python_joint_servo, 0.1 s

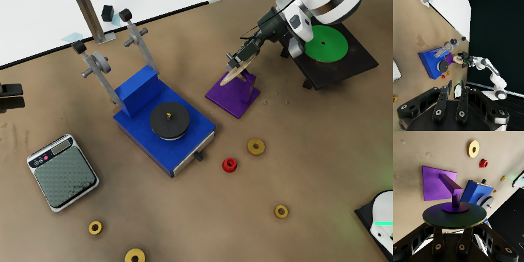R joints -6 16 16 -125 61 135 105, 565 -313 164, 9 69 -72, -60 61 51, 56. L joints 22 -7 -37 -127 -78 113 25, 496 179 396, 1 -91 -42, 1 -42 91, 30. Camera 136 4 788, 39 -18 -90, -42 -91 0
right.servo_j([-0.111, 0.288, 0.274, -2.179, 1.064, 2.357, 1.838])
right.gripper.move(0.056)
left.servo_j([0.389, -0.115, -0.651, -2.214, -1.362, 1.978, 0.443])
left.gripper.move(0.030)

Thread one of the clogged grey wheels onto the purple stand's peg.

right.servo_j([-0.111, 0.283, 0.276, -2.183, 1.067, 2.363, 1.832])
right.gripper.move(0.074)
